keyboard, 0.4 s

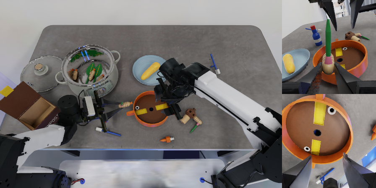R 73 605 272, -30 95 3, 39 15 -91, 44. L -87 610 274, 93 15 33, 29 25 -92, 18. Camera 739, 0 88 47, 100 0 0

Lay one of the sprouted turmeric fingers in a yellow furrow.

R> a51 r14 w12 k7 q1 j13 x1 L> x18
